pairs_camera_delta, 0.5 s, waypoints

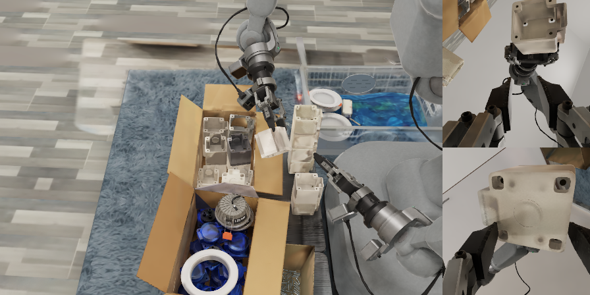R 137 -34 1167, 21 87 -45, 49 30 82, 67. L 226 24 1124, -55 -63 55, -55 -22 -80, 25. Camera 1160, -1 -68 -74

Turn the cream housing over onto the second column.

R: position x=+37 y=-12 z=-22 rotation rx=-10.1 ry=+5.6 rz=-1.9 grip=-21 | L: position x=+0 y=+1 z=+0 rotation rx=-0.2 ry=+0.1 rz=+0.1 grip=+1
